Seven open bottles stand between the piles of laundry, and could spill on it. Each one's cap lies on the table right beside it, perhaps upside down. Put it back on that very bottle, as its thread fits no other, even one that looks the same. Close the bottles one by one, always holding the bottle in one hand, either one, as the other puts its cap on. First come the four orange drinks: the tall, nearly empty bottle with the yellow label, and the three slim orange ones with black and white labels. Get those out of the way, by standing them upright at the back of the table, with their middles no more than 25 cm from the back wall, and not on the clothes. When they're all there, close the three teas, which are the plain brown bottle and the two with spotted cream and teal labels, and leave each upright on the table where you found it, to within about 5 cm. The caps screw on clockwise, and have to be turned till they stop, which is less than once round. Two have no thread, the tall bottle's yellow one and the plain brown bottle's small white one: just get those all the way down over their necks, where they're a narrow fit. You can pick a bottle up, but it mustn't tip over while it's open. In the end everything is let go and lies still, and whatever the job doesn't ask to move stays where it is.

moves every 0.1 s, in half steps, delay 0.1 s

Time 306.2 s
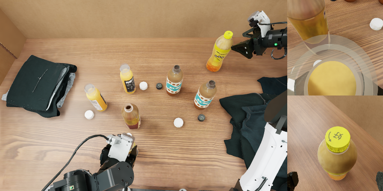C563 R580634370440561551566502575091 L477656278531563571592500460051

L488512505506494498490
L490506505506494498490
L490506505506494500490
L490506505506494500490
L490506505504494500490
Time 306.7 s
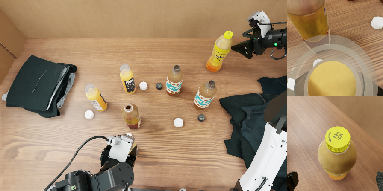C563 R580634370440561551566502575091 L477657278531562572592500460051

L490506505504494500490
L492506502
L494506500
L496506498
L498506498
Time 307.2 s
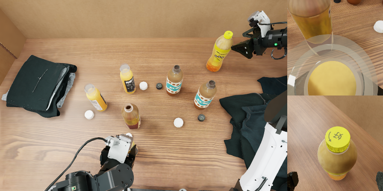C563 R580634370440561551566502575091 L476657279530560575593500463051

L498506498
L498506498
L498506498
L498506498
L498506498
L498504498
L498504498
L498504500
L498504500
R489490485492504494500 L498496498498502502535
R478480467485508489500 L500488498498502502535
R451468439475514477500 L504476500498502498522
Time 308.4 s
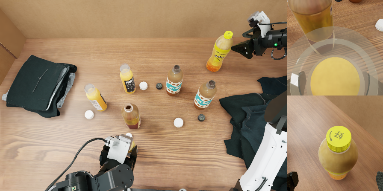C563 R580634369440562551566503575091 L475658279528561574593502463074

R430458420468520470500 L512460501500502492500
R397468411466516464500 L512448491501502490500
R385488410466512462500 L513436483503502486500
R387520412468504460493 L513430477503500482500
R391540414472498457493 L511426477505496478500
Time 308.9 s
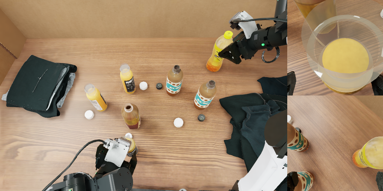C563 R557624350456580541569502572088 L471657275525565572591510459085

R407550415483480449492 L511426477505492476500
R419550418493464442495 L509426477505490474500
R442550425505446438494 L505422474500488472500
R456552434511432435500 L502420468498486470500
R468560434511424435494 L511420473483480453500
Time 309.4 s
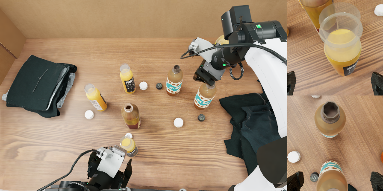C563 R536633332473593526545488589077 L468649267526565572589513457085

R472566433509418435495 L517422483466472436500
R474584427501420440500 L512424491452464423500
R476598427495422446500 L506430492442464421500
R482618433486438455500 L504438494440458419500
R487632439480452463500 L506444494440456421500
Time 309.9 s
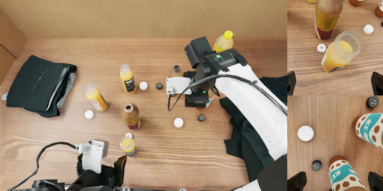C563 R528650315490598515492484598073 L466638268534568565593467486085

R491636450477474473500 L506454498442452423500
R495642452473488479500 L508458500444448425500
R502620460475498483500 L510464503448446425500
R502594466479500485500 L513464509450444425500
R501556482487502489500 L513474515446444427500
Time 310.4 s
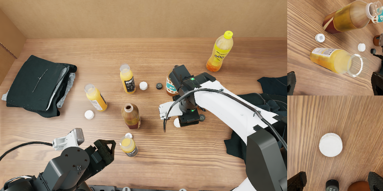C563 R526672307498600502481498598073 L459638272533576556566439544085

R501538488491500490500 L515480519444446429500
R501528490494500492500 L519494517440456427500
R501526490494498492500 L523504517438464425500
R501524490494498492500 L531514516440480419500
R502524492494498492500 L539524514441494413500
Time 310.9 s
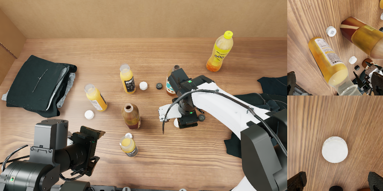C563 R526674306498600500482499598073 L455646275542584534515457589085

R502520494496500492500 L549534509451500405500
R504512496498500494500 L555532509463500400500
R504506500 L557520509477492403500
R504502502 L553508515487484409500
L541494518496480426500
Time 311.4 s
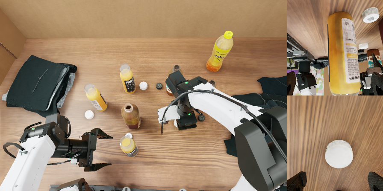C563 R526676305501600498482502598073 L463660272582557505496498600085

L529486522501478442500
L516476531510482463500
L508474532513486477500
L502476532513488485500
L500480528511490489500
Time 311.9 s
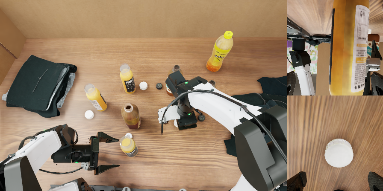C563 R526676305502600498482502598073 L467661271592539508490504599085

L499482526509492489500
L497482524510492491500
L497484522508492494500
L497488518506496496500
L497492512506498498500
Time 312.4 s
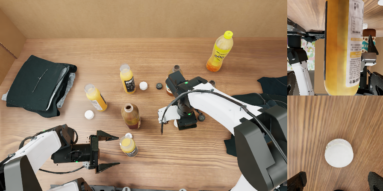C563 R526676305502600498482502598073 L467660273593536512487502599085

L497494510
L498498506
hold
hold
hold
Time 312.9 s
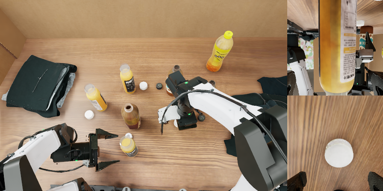C563 R526676305502600498482502598073 L467659275593534514486499599085

hold
R494514500 L516508505
R488526503 L531512512
R490540499 L550514507490498497500
R496546494 L564516493473494491500
R499544490 L559516483463492490500
R501540490 L551518475453490491500
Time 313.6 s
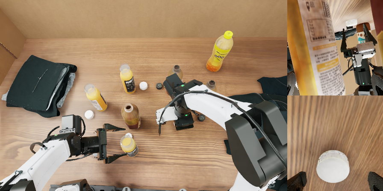C563 R524683307501600499481501598073 L475662281592535517490481598085

R501526490498500498491 L529516476454490493494
R504512492498500498491 L513516477460490496494
R502506494498500498487 L503516482472492500491
R502504496498502500490 L501514484484496501494
R502504496498502500487 L501514486490498503491
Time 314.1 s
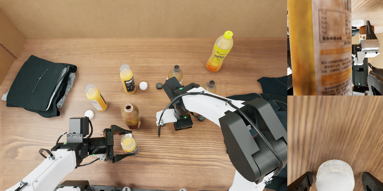C563 R524686306501600498481502598055 L479662280593534515485498599074

R502502496500500500491 L501512486492498502493
R502502496500500500490 L501510490494498502491
R502502496500500500493 L500506494498498502494
R502502494498500500490 L500504498500500502468
R504502492498500500492 L500502498500500502470
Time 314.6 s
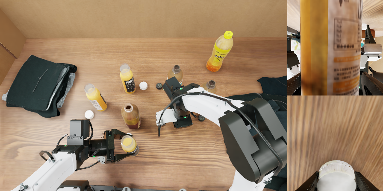C563 R524686307501600499482501598039 L479664278593535514484501599052

R504502492498500500492 L500506500500500500481
R504502492498500500493 L500510500500500500481
R502478494498500500493 L500510500500500500481
R500454494 L498510498
R486424493498486504490 L498510496
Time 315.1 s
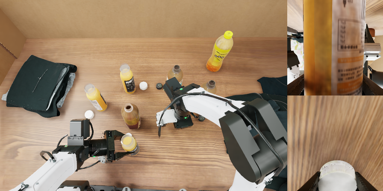C563 R526686303504600495482506598038 L479663279593534515485500599052

R462398506507472512490 L498510496
R429364514513450523490 L498510496
R408344509514436531490 L498510496
R398336500514428535490 L498508496
R394336494514428537490 L498508498
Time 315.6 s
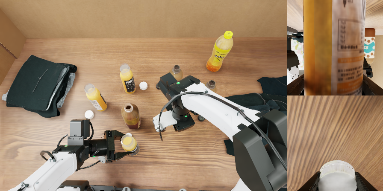C563 R520669298502599490460510591038 L479663278593534514485500599052

R387340486518428533490 L498508498
R383344478522428529490 L498508498
R376354471527426523490 L498508498
R374366467529426518490 L498508498
R388404466525428511490 L498508498
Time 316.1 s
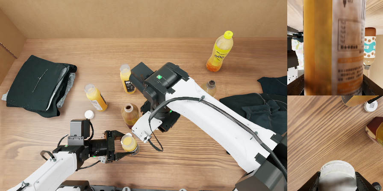C563 R498641290493600495422498563038 L480663278593533514485499599052

R404442469520432501490 L498508498
R424478472516438493490 L498508498
R432490474516440493490 L498508498
R445494479514448493490 L498508498
R455494484512454495490 L498506498
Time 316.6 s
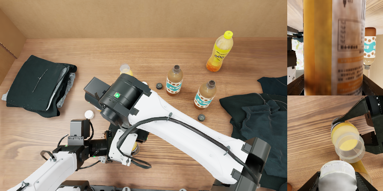C563 R480635279498600498402499521038 L480663278593533514485499599052

R470490500510470499490 L498506498
R482484509508482504490 L500504498
R489480515508490506490 L500504498
R491478513508494506490 L498506498
R491480513508496506490 L498506498
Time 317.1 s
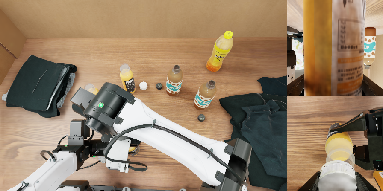C563 R477636277501600498400501509038 L480663278593533514486499599052

R491480513508496506490 L498506500
R493484510506498506490 L500506500
R494490506 L500506500
R496496502 L498506498
R498498502 L498506500
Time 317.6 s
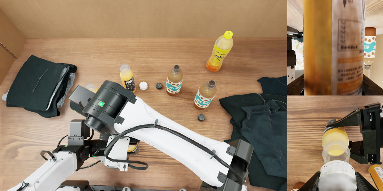C563 R476634278498600501400498508038 L480663278593533514486499599052

L498504500
L498504498
L498504500
R500514496498500496490 L498506500
R500530492493500490490 L498506500
R502536492493500490490 L498504500
R500538494496500492490
R506532492498500494490
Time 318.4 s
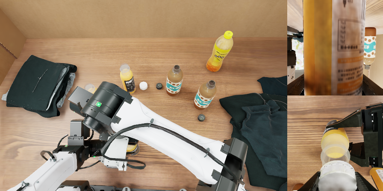C563 R475636278500600500400500507038 L480663278593533514486499599052

R506532494 L500504500
R508532492 L500504500
R506532498 L498504500
R504522498 L498504500
R504528498 L498504500
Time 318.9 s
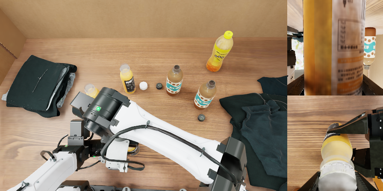C563 R476641278501600500400501507038 L480663278593533514485499599052

R504528498 L498504500500500502507
R506528498 L498504500
R506526498
R506526498
R506526498496502494490
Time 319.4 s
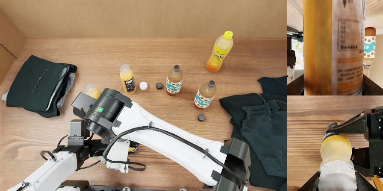C563 R476641278500600500400500507038 L479663278593533514485499599052

R506526498496518496490
R506526498496534494490
R506526498496562494490
R506526498496586494490
R506526498496608494490
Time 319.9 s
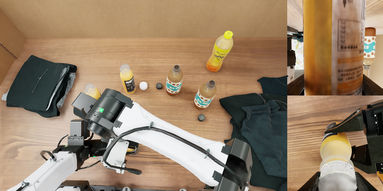C563 R476641278500600501404500528038 L479663278593533514485499599052

R504524498496620494490
R506520498496626496490
R506518498496630496490
R506514498496630496490
R504514498496632496490
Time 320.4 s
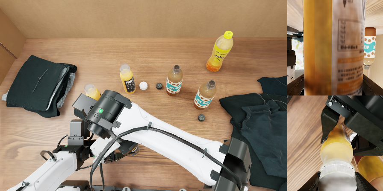C563 R476642278500600500447500585038 L480663278593533514485499599052

R504514498496628496490
R504514500496626496490
R504514498498614496490
R504514498498604496490
R504514498498574496490
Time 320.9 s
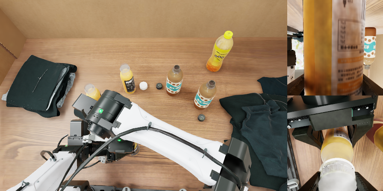C563 R476643278500600500514500599038 L480663278593533514486499599052

R504514498496548496490
R504514498496528496490
R504514498496518496490
R504514498496512496490
R504514498496510496490
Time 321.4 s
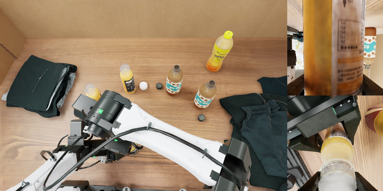C563 R476643277500600500531500595038 L480663278593533514486499599052

R504514498498506496490
R504514498
R504514498
R504514498
R504514498
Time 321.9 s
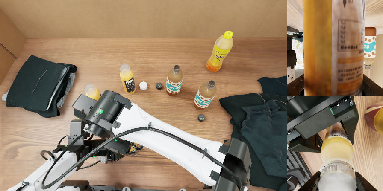C563 R476643277500600500534500594038 L480663278593533514486499599052

R504514498
R504512498
R502512500498528496490
R500512500498554496490
R498510500498596498490
R498510500496626498490
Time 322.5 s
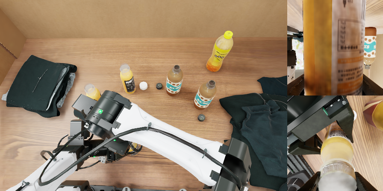C563 R476643277500600500547499588038 L480664278593533514486499599052

R498508500496652498490
R496508502496668498490 L498502504
R496508504498676498490 L498498508
R498506506498682498490 L498494508
R500506506498674496490 L501490510
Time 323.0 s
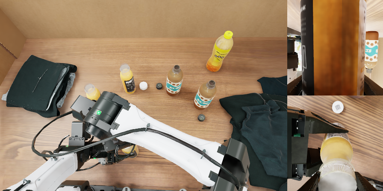C563 R475642276500600499599500514038 L479666277593536512487501599053

R502506506500666496490 L501488510
R502506508500634496490 L500488508
R504506508500606496490 L502486506
R504506506500570496490 L502486506
R506506506500546496490 L502486504
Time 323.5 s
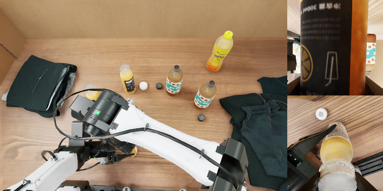C563 R474643276499600500584501446038 L479666277592537514485501599052

R506506506500530496490 L502486504
R506506506500522496490 L502486504
R506506506500516496490 L502486504
R506506506500512496490 L502488504
R506506506500510496490 L502488504
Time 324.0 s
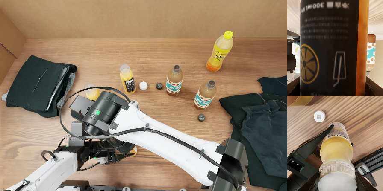C563 R474643276499600500578501438038 L479666277592537514485501599052

R506506506500508496490 L502488504
R506506506500506496490 L502488504
R506506506 L502488504
R506506506 L504488504
R506506506 L504488504
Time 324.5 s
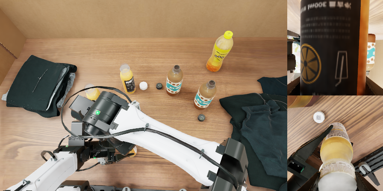C563 R474643276499600500576501435038 L479666277592537514485502599052

R506506506 L504490502
R506506506 L504490502
R506506506 L502490502
R506506506 L502490502
R506506506 L502490502
R506506504 L502490502
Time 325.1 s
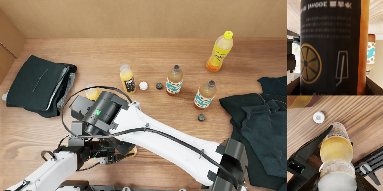C563 R474643276499600500575501434038 L479666277592537514485502599052

R506506504 L502490502
R506506506 L502490502
R506506504 L502490502
R506506504 L502492502
R506506504 L502492502
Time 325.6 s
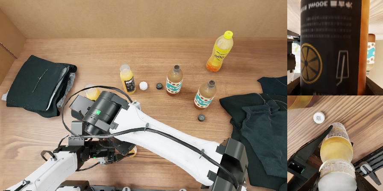C563 R474642277499600500574501433038 L479666278592537514484501599052

R506506504500496496490 L502492502
R506506504500496496490 L502492500
R506508502498496496490 L504494500
R506508502498496496490 L504494500
R506508502498496494490 L504494500
R506508502498496494490 L504494498
R506508502498494496490 L502496498
R506510502498494496490
R506510502498494496490
R506510502498494496490
R506510502498494496490
R506510502498494496490
R506510502498494496490
R506510502498494496490
R506510502498494496490
R506510502498494496490
R506510502498494496490
R506508502498494496527
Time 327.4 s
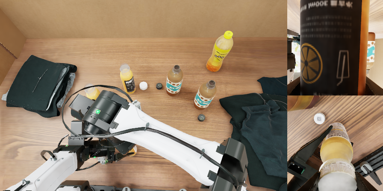C563 R474642277499600500574501433038 L479665278592536514485501599052

R506504502498494496527
R506498502500492496516 L500508496
R502478502502492504500 L493540488489494515500
R500446502507492514500 L489550489487492519500
R496424504511492521500 L489550489487492519500
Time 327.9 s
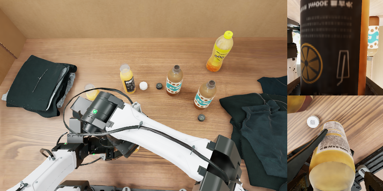C563 R475646276505600497573495432064 L481659279595527512488497599052

R503406512519486527500 L492544492489492519500
R511388517526480535500 L492534496493494516500
R534386528538466536500 L494524500495494512500
R554400539546452532500 L496514502498496508500
R579422550557436521506 L498508500
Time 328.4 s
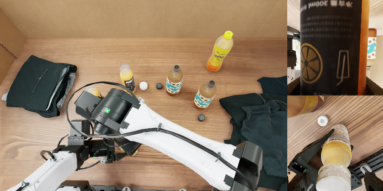C563 R479636279490599508578513438064 L479665278593535514485501599052

R591434557567426512506
R601438559576420504510 L500498502500500500490
R603438558584416495508
R605440554589420485510 L502474502
R603444552593422477507 L502454502
